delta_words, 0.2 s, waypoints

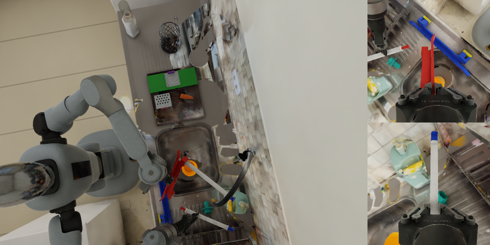R 85 1324 -359, 68 72 18, -18 39 -90, 18. L -52 1210 -155, 21 95 -24, -76 31 57, 7. Camera 1456, 1 100 9, 100 -1 0

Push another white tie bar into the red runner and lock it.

R left 19 up 17 away 22 tipaway 7 cw 5 tipright 3 close 18 L right 0 close 7
